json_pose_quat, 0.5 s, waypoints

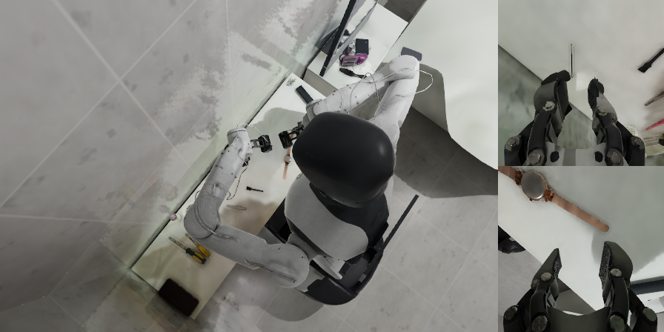R 229 -226 60, 8 15 -99, 85 -52 -1, 52. L 362 2 80, -2 -7 -100, -80 59 -2, 22. Camera 144 247 1383, 13 -17 -98, -78 -62 0
{"right": {"position": [0.229, -0.226, 0.060], "rotation": [0.045, -0.869, -0.487, -0.071], "gripper": 0.052}, "left": {"position": [0.362, 0.002, 0.080], "rotation": [0.026, 0.450, -0.892, 0.025], "gripper": 0.022}}

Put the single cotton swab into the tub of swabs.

{"right": {"position": [0.255, -0.287, 0.075], "rotation": [0.026, -0.945, -0.315, -0.082]}, "left": {"position": [0.373, -0.011, 0.039], "rotation": [0.004, 0.405, -0.914, 0.000]}}
